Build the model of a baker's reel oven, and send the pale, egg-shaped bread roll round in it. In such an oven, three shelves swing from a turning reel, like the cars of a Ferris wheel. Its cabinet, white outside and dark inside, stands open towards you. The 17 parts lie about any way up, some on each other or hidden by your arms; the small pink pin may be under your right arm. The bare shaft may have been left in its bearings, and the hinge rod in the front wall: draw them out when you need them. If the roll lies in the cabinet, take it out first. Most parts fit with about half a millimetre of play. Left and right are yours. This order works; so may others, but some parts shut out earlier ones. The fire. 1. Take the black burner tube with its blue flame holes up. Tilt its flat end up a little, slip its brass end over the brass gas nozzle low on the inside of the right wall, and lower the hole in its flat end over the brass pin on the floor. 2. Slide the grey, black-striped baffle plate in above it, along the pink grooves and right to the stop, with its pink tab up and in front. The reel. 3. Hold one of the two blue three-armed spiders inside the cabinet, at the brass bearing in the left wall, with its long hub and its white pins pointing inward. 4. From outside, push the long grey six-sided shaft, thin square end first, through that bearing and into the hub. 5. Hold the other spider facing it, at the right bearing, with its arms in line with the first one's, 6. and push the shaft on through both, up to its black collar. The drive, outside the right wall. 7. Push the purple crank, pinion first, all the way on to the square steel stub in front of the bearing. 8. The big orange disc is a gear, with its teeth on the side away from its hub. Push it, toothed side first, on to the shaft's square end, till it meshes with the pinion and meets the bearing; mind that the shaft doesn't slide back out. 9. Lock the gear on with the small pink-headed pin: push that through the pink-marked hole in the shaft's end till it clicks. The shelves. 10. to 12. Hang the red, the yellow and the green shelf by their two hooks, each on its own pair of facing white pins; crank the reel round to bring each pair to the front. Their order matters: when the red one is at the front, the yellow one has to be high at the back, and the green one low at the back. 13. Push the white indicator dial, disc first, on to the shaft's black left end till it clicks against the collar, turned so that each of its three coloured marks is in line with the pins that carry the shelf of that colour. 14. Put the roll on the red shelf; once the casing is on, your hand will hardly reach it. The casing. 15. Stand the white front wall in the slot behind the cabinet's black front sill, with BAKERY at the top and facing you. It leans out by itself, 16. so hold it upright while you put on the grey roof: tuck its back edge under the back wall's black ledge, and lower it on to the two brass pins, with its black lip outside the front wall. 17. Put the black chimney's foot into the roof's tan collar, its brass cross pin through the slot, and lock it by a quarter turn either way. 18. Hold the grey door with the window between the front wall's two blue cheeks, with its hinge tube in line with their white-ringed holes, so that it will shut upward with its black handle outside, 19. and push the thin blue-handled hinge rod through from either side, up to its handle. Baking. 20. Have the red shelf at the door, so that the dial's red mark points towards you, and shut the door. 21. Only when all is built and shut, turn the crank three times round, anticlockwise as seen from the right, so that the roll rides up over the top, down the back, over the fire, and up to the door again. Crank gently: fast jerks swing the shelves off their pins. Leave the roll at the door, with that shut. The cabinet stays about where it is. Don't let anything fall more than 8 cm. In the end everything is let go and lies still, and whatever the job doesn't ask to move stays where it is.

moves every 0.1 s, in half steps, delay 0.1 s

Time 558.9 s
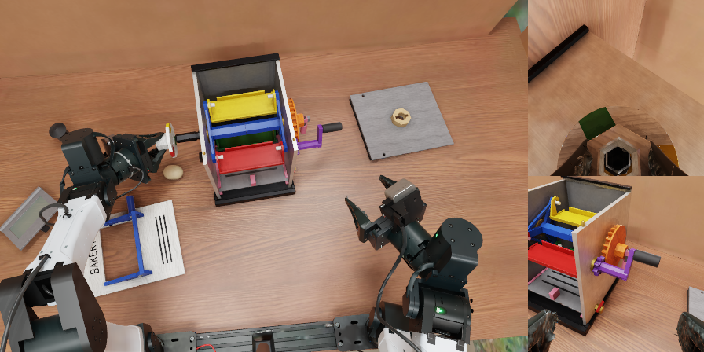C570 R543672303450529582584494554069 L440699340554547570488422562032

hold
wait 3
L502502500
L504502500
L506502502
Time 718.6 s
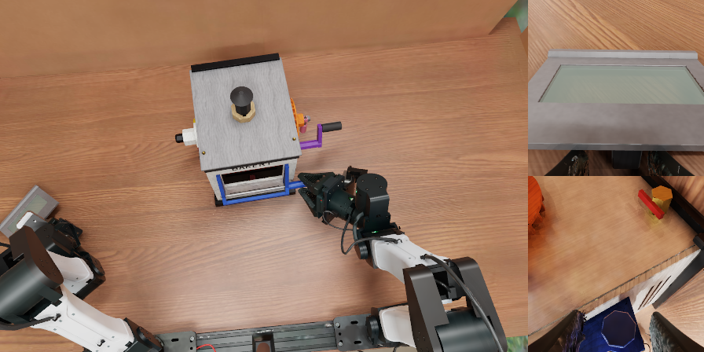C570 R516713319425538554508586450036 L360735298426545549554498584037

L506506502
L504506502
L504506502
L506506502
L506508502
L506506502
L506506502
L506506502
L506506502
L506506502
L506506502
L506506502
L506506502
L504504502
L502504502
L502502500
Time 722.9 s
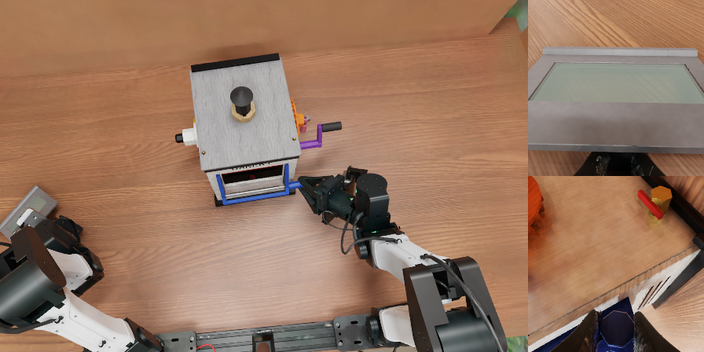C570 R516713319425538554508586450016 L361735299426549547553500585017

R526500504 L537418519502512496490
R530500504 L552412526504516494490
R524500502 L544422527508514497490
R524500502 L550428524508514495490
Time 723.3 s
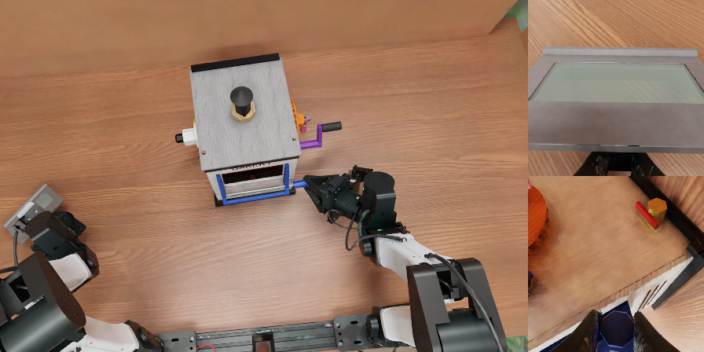C570 R520714320425538554508586450016 L368728299433557547558501582017

R528500504 L561438518505516490490
R534500504 L571430521505518488490
R534500504 L569422519509518491490
R536500505 L567422511509516491490
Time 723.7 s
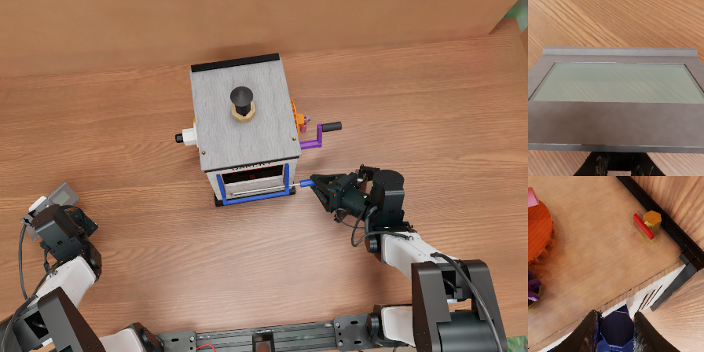C570 R524714320425538554507586449016 L380723299443567547565501576017

R536500505 L568424507509516489490
R526498504 L543436513513510493490
R524498504 L542440507512510495490
R528500504 L553446492507512492490
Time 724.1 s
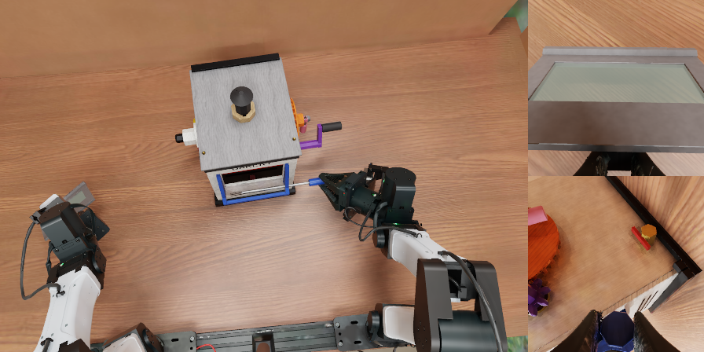C570 R529714321425539554508586449016 L391717297451573549570499572017

R534498504 L568444481505514490490
R526498504 L544444497512510495490
R526498504 L541448493511510493490
R530498504 L548454479505510490490
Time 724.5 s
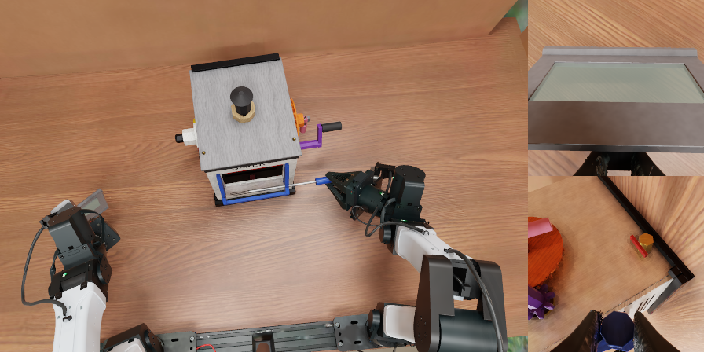C570 R532714322425539554508586449016 L400714292459578548574498567017

R536498505 L560452468503512490490
R526498504 L541452489510510495490
R526496504504498496490 L543454493512510495490
R532498504 L555460484507512492490
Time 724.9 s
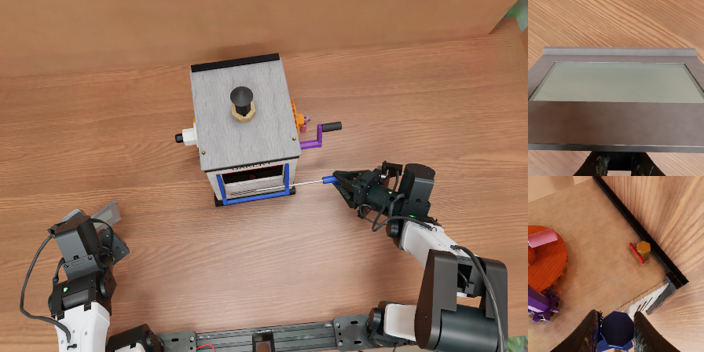C570 R537714323425539553508585448016 L409711285465582546578498563017

R536498505 L564462479505514490490
R536496507506498498490 L569454491509514493490
R534496506506498498490 L574454499511514493490
R532496506506498498490 L572456499508512495490
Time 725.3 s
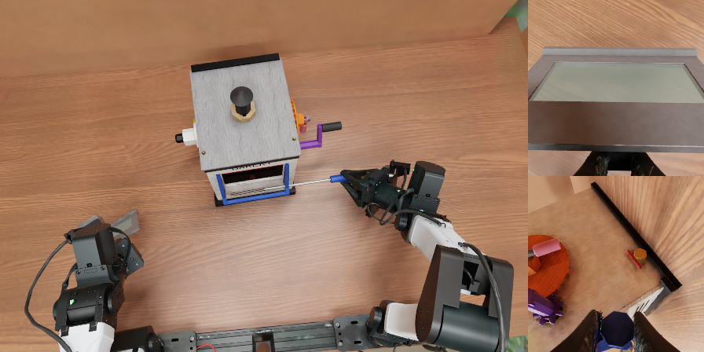C570 R541714323425540553508585447016 L421708280475586545584496554017

R528496504508498499490 L568456501510510497490
R526496504506498498490 L568454503512510497490
R526498504 L570454503514510497490
R520498503 L544462505512502499490
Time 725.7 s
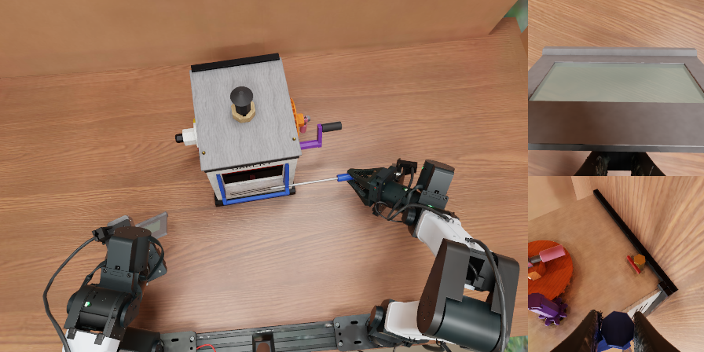C570 R545714324425540553508585448016 L435704278484587547591495541017

R518498501506498498490 L542462499514502499490
R518498501 L549462492512506499490
R520498501 L565458487512512497490
R516498501 L542462497514502497490
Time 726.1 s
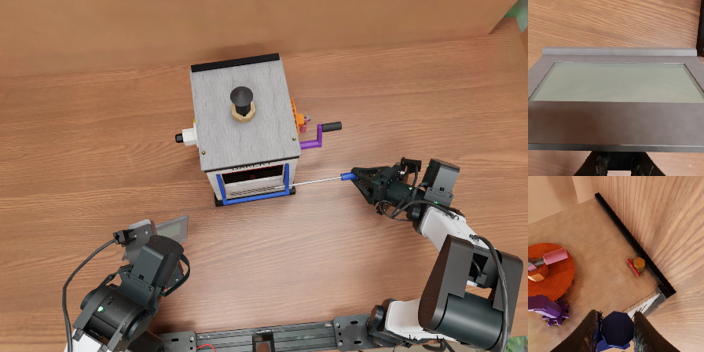C570 R547714325425539553509585449016 L446700276489586550595494531017

R514498499 L544462499514500497490
R516500499 L550460498514502501490
R516500499 L556458498514504499490
R514500499 L559460510516496499490
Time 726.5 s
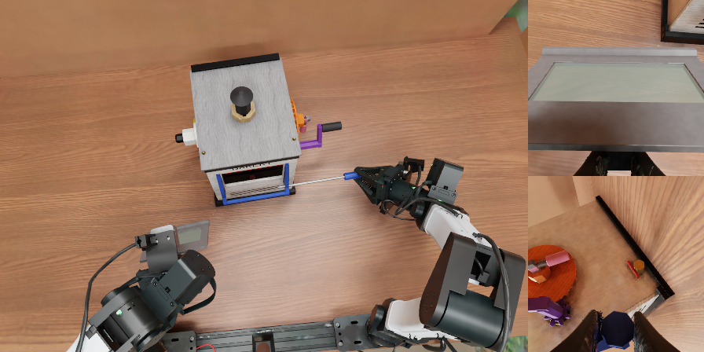C570 R549714325425539553509586449016 L456696273493585553598494521017

R512498499 L563462519518492501490
R510498499 L551468522516490499490
R508500499 L550474528516486501490
R506500498 L558474534518484501490
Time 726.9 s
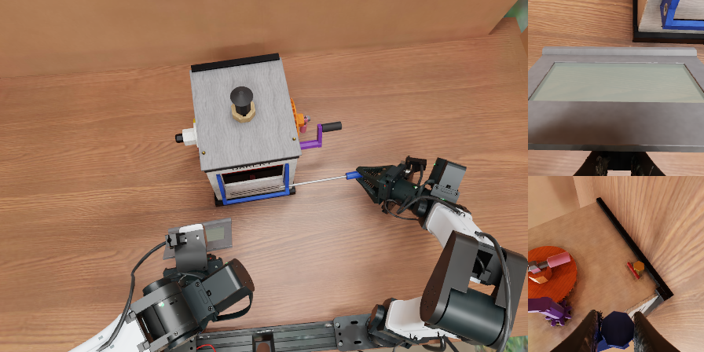C570 R550714325425539553509586450016 L468694274491583555598497520017

R506500498 L552476532518486501490
R506500498 L554484530518488501490
R506500498 L562484531520488499490
R506500498 L556486528518490499490
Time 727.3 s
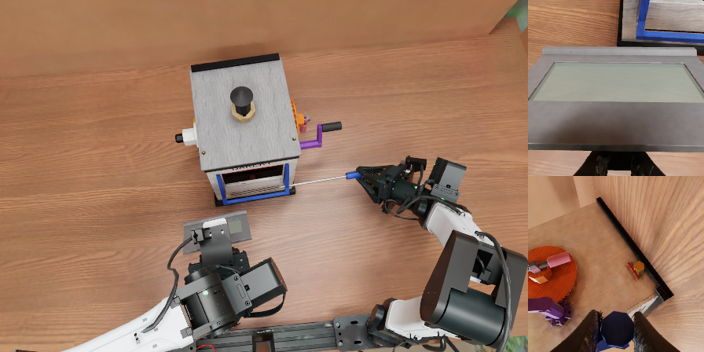C570 R550714325425539553509586450016 L478693278486581557597501524017

R506500498 L558492526520490499490
R504500496 L560494524520492499490
L553494522518492497490
L542496523516492497490
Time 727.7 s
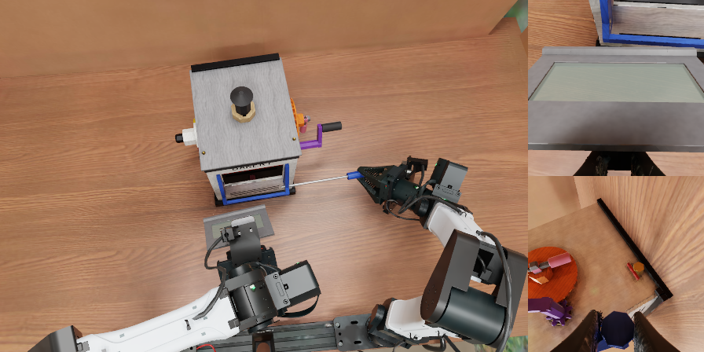C570 R551714325425539553509586450016 L488696280482578560597503526017

L536494523516494495490
L534496523516496497490
L524500522514496497490
L518498523512498497490
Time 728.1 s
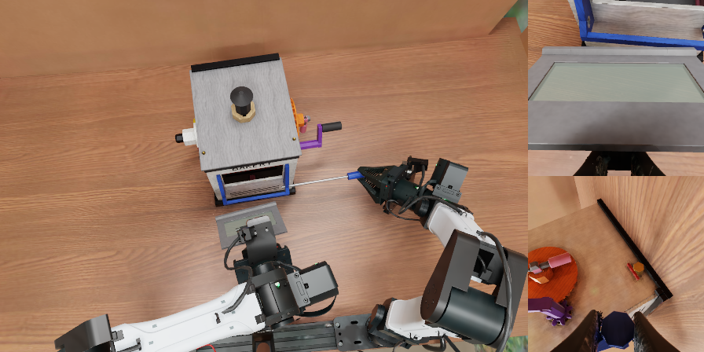C570 R551714325425539554509586450016 L494698281480575563596502528017

L512496523510498497490
L507492521510498499490
L505494520510498501490
L504496522508498499490
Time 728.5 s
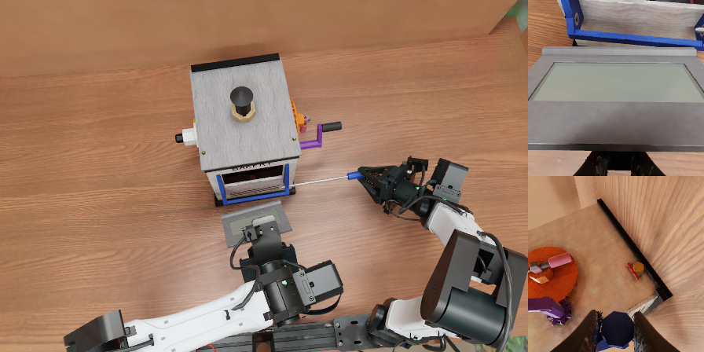C570 R551714325425539554509586450016 L496700283481575564596501528017

L504496524508498499490
L502496522508500501490
L498496522508500503490
L495494520506500502490
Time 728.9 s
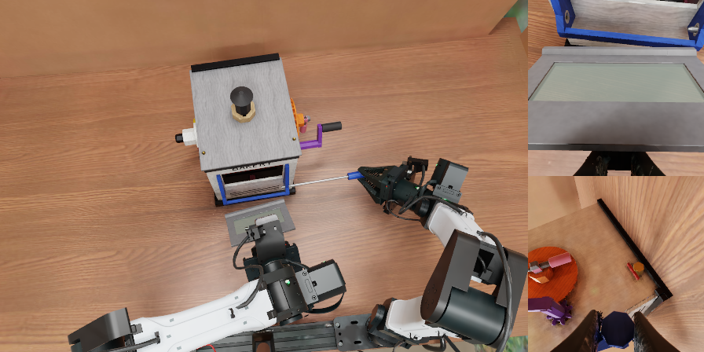C570 R551714325425539554509586450016 L498701283482575564596499528017

L491494519506498504490
L491492517506498504490
L493492518506500502490
L493490516508500503490
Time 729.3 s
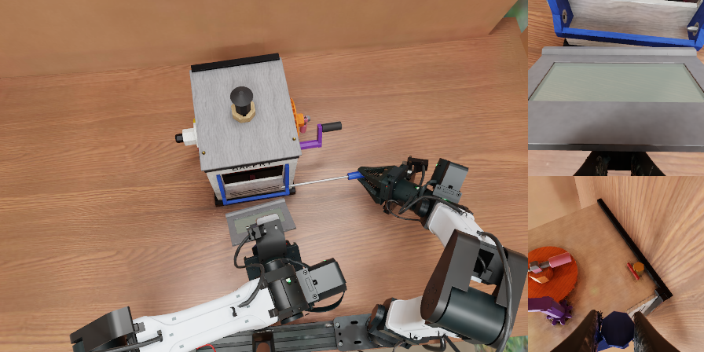C570 R551714325425539554509586450016 L498702284482575564596499528017

L491490515508500503490
L491490515506498502490
L491490515506498502490
L491490515506500502490
L491490515506500502490
L491490515506498502490
L491490515506498502490
L491490515506498502490
L491490515506498502490
L491490515506498502490
L491490515506498502490
L491490515506498502490
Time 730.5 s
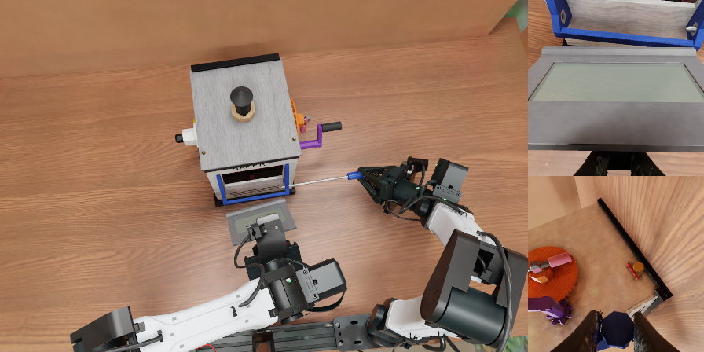C570 R551714325425539554509586450016 L499702284482574564596499528016

L493490514506500502490
L495492510
L498494506
L498494504
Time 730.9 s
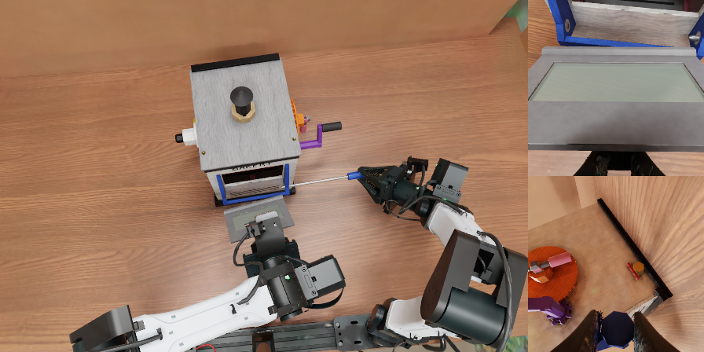C570 R551714325425539554509586450016 L498701285481573565596500529016

L498494502
L498496502
L500496502
L498496502
R502500500 L500496506
R504500500 L499496508
R506500502 L499496512
R510500503 L501498516
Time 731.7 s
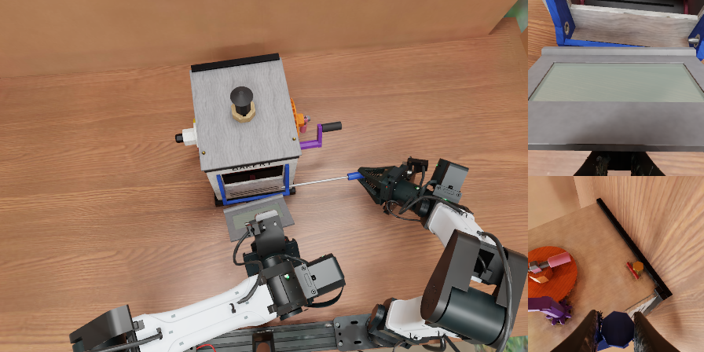C570 R551714325425539553509586450016 L498701286481573566596500529016

R512498505 L501498518
R513496509 L501498518502502498490
R513496511506498498490 L503500516
R513496513506498498490 L501500512
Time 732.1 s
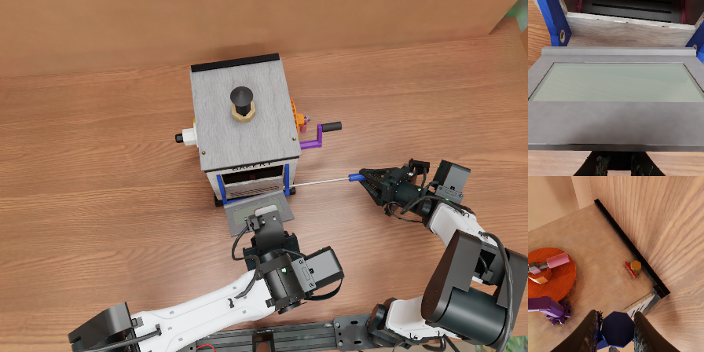C570 R552714324425539553508585448016 L498701289482573566596498529016

R509496513 L498502506
R507496511
R505498510
R505498510
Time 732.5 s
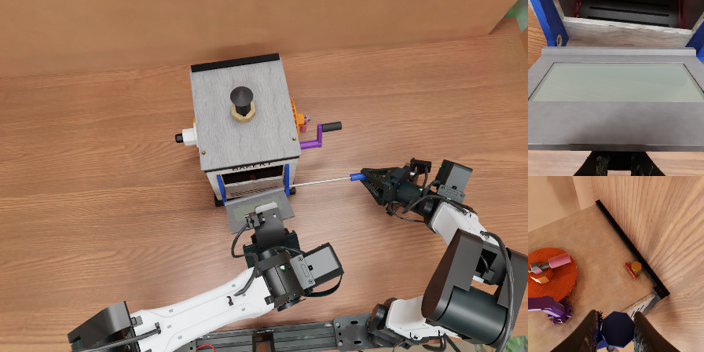C570 R552714324425539554508586449016 L498701290482572567596498528016

R505498510
R505498510
R505498510
R505498510
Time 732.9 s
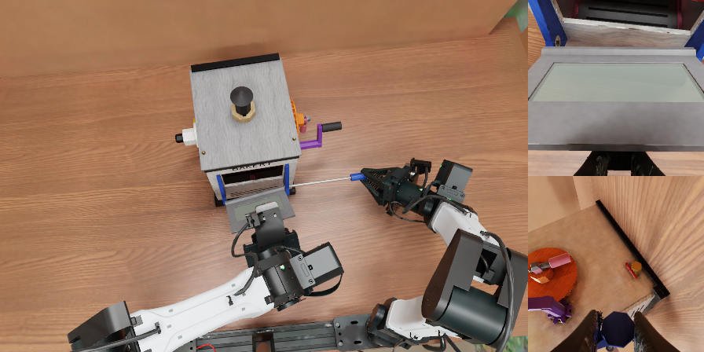C570 R552714324425539554508586449016 L498701290482572567596498528016

R505498510
R505498508
R506498506
R504498506
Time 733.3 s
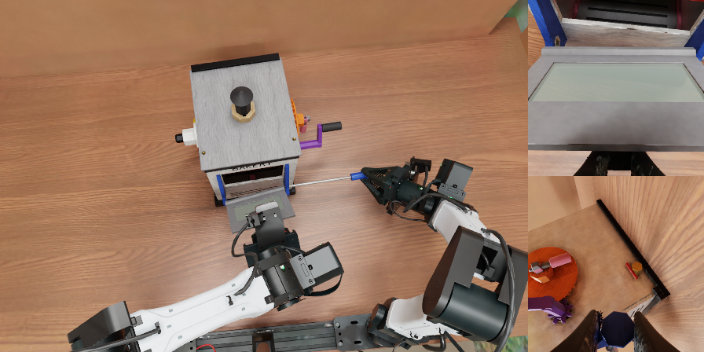C570 R553714325424538553509586450016 L498701290482572567596498528016

R504498504
R504500504
R504500504
R502500504
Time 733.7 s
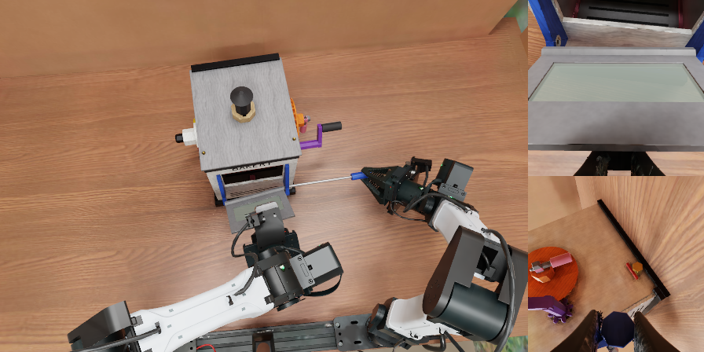C570 R553714325424538553509586450016 L498701290482572567596498528016

R502500504
R502500504
R502500504
R502500504
R502500504
R502500504
R502500504
R502500504
R502500504
R502498504 L502500500
R504498502 L504500502
R504500502 L508500503
L512500505500502500490
L512502505
L514502507500504500490
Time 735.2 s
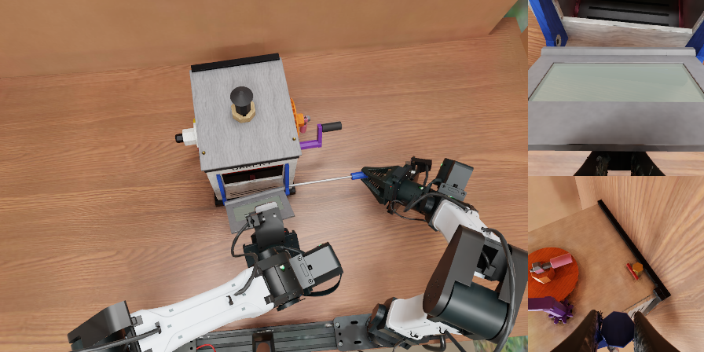C570 R553714325424538553509586450016 L498701290482572567596498528016

L510502507500506502490
L506504506500508502490
L500506506500510504490
L500504504498512502490
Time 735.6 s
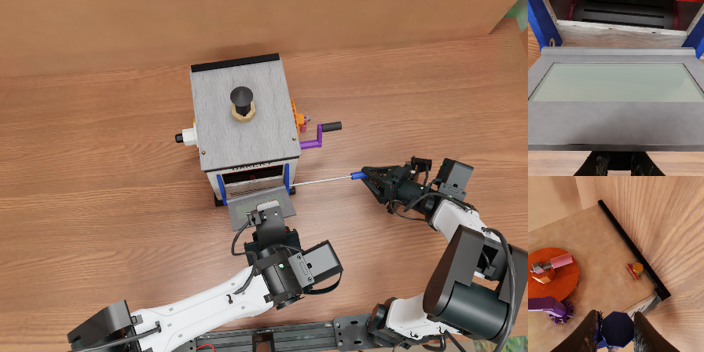C570 R553714325424538553509586450016 L498702291483572568597498526016

L498498502498514502490
L498494500498514500490
L498492500498512498490
L498494500498510498490
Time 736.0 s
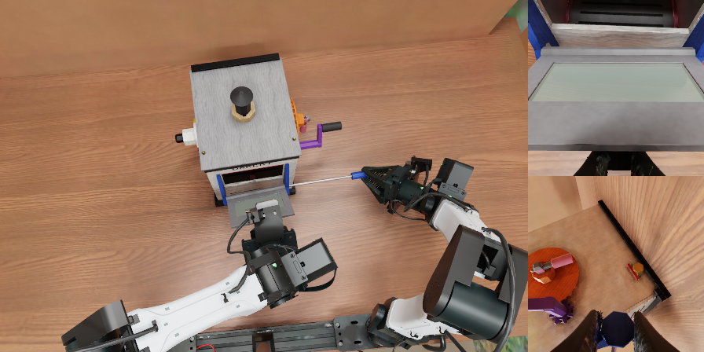C570 R553714325424538553509586450016 L497703292485571568598500521016

L498498502498508498490
L498502502498506498490
L498504502
L498502504
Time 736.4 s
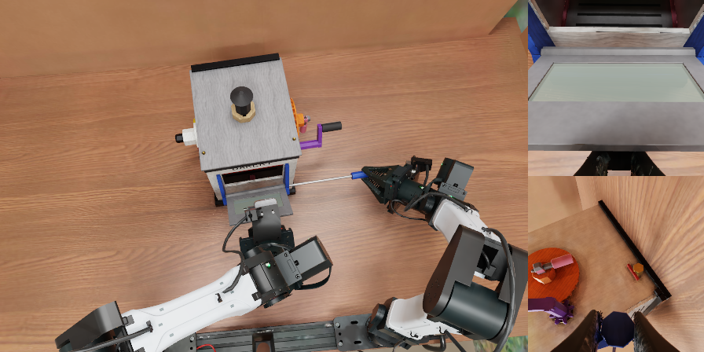C570 R553714325424538553509586450016 L497704293487571569598500519016

L498500504
L496500502
hold
L498496498
